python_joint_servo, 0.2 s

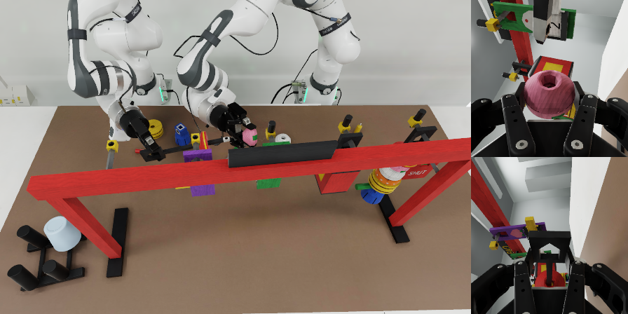R joints 5 -10 0 -153 143 118 -62, 557 -233 224, 80 60 4, -4 12 -99, 46. L joints -87 34 25 -105 85 82 128, 519 32 243, 76 58 27, 29 6 -95, 57. Camera 1047 -42 876, -58 3 -81, 3 100 2
right.servo_j([0.082, -0.169, 0.005, -2.668, 2.503, 2.062, -1.075])
right.gripper.move(0.046)
left.servo_j([-1.514, 0.588, 0.428, -1.829, 1.487, 1.425, 2.226])
left.gripper.move(0.057)

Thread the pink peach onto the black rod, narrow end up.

right.gripper.move(0.007)
left.servo_j([-1.508, 0.676, 0.439, -1.705, 1.491, 1.380, 2.366])
left.gripper.move(0.016)
